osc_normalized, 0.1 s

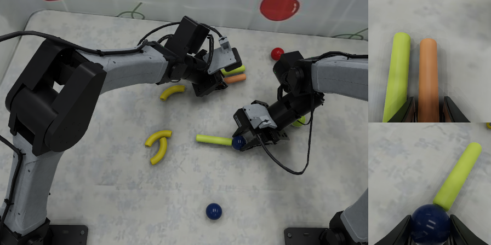R 222 -128 33, -31 67 -67, 91 41 -2, 34. L 396 -90 16, 19 -68 -71, -96 -28 1, 26. Camera -20 -1 678, 41 1 -91, 1 -100 -1

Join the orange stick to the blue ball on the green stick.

[0.000, 0.000, 0.000, 0.000, 0.000, 0.000, 0.53, 0.000, 0.000, 0.000, 0.000, 0.000, 0.000, 0.47]
